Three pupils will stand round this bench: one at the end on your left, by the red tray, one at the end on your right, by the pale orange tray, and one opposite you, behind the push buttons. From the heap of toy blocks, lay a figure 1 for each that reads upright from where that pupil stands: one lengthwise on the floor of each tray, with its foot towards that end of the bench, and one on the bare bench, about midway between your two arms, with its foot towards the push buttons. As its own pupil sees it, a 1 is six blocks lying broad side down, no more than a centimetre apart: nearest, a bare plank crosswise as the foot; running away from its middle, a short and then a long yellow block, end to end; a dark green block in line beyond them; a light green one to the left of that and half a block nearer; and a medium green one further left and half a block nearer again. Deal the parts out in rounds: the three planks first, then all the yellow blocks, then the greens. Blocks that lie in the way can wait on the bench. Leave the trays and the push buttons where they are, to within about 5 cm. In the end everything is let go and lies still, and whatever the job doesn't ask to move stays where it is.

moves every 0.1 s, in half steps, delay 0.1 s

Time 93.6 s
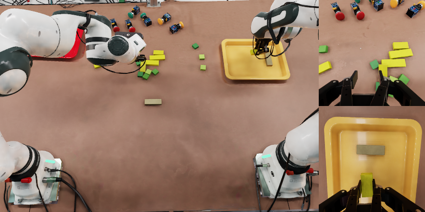C565 R628739435503600500503500400027e623598343 L468734420504587549600500492053e402603328

R526518487498510506490 L533510477
R526522487498510506490 L533510477
R522522488500508506490 L527510475
R516524492500506506490 L525510475
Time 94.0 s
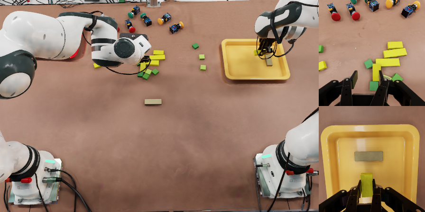C565 R632741434502600499499499400027e624599343 L472734419504587550600501491053e404604327

R510524494502504504490 L521510474
R506526496 L519510474
R506528498 L519510474
R506530498502502504490 L521510472
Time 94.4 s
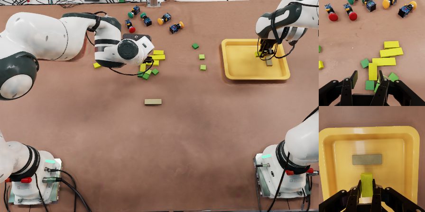C565 R633744433502600498498498400027e624600345 L475733418504586550600501491053e405605327

R506524500502502506490 L517512474
R504518500504504506490 L511512476
R502512500504504504490 L504512478
R500508500504504504490 L502512480
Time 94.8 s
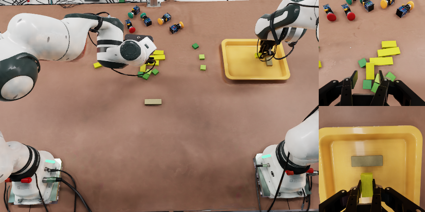C565 R634745434502600498498498400027e624601346 L477733418504586550600501491053e405605327

R500506498504502504490 L502512480
R500508498504502504490 L502512480
R500508496 L500510480
R500508494 L498508484
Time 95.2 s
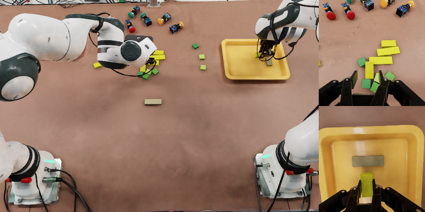C565 R634746434501600499497499400027e624601347 L478734416504587550600500492053e406605327

R498504492 L496504490
R496502494 L492502494
R496498496 L492500496
R498496498 L494500496
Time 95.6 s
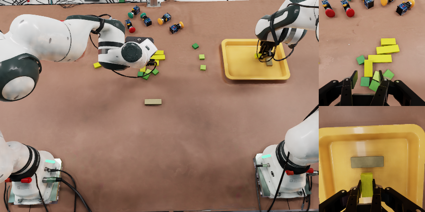C565 R634747434500600500497500400027e624601347 L478735416504587549600500493053e406605327

R498496498 L496498496
R500494498 L498496498
R500494498 L500494498
R500494498 L500494498
R500494498 L500494498
R500494498 L500494498
R500496498 L500494498
R500496498 L498494498
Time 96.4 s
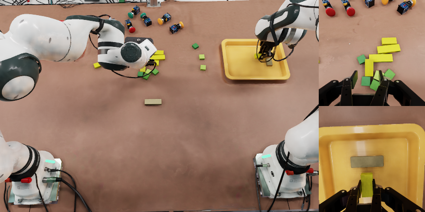C565 R634747434500600500497500400027e624601347 L477735415504587549600499493053e406605327

R500496498 L498496498
R498496498
R498496498
hold
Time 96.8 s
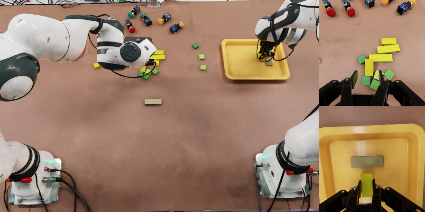C565 R634746434500600500497500400027e624601347 L477735415504587549600499493053e405605327

hold
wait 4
R502504498 L504508510502500498500
R506508498 L508516520504500498500
R506514498 L507538532
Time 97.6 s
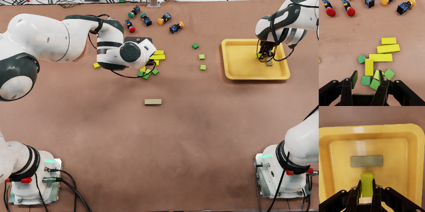C565 R634746433500600500497500400027e625601346 L477735415505587549600499493053e405605327

R508516500 L507554540
R506518502500502502490 L509562544
R508522504 L515562546
R510524506 L519556546
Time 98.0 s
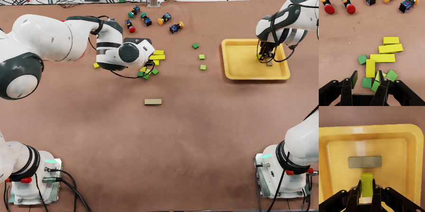C565 R634747432499600499497499400027e625601346 L476741418505588548600498493053e407608330

R512526508 L521546544506502500500
R510526510 L519536540506502500500
R510528512 L517530536506502500500
R510528512 L515528534506500500500
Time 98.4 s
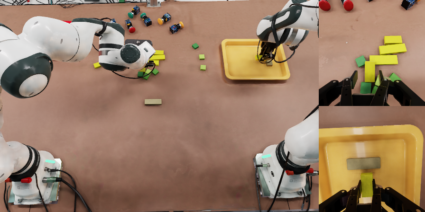C565 R635748431499600499497499400027e625601346 L476745420505588548600498493053e410611332

R510530512 L515526532506500500500
R508528512 L513530530
R508526512 L511532526504502502500
R506524514 L511528524
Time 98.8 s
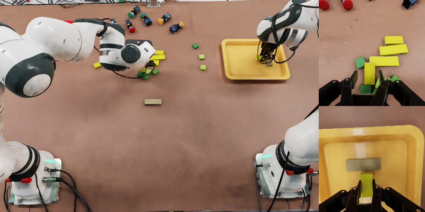C565 R636748431499600499497499400027e625601347 L476746421505588548600498493053e410612333

R506522514 L511524524
R506522514 L514518522
R506522512 L515516522
R504516512 L515514522
